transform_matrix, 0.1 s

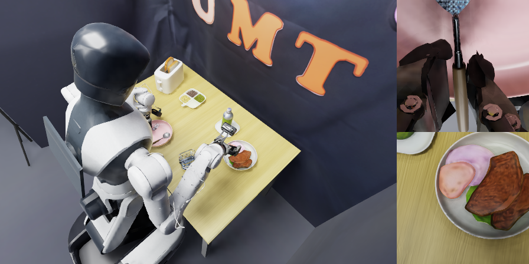R 455 -229 219, 81 16 -57, 18 -98 -2, 120. L 229 247 35, -25 -17 -95, 16 -98 13, 9. Camera -118 -613 1256, 39 43 -81, 74 -67 0
right matrix: 0.561 0.182 0.808 0.455 0.088 -0.983 0.161 -0.229 0.823 -0.019 -0.567 0.219; gripper: 0.120
left matrix: 0.953 0.164 -0.253 0.229 0.124 -0.978 -0.167 0.247 -0.275 0.128 -0.953 0.035; gripper: 0.009

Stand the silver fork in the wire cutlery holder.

left matrix: 0.963 0.144 -0.229 0.229 0.104 -0.979 -0.178 0.247 -0.250 0.147 -0.957 0.044; gripper: 0.000
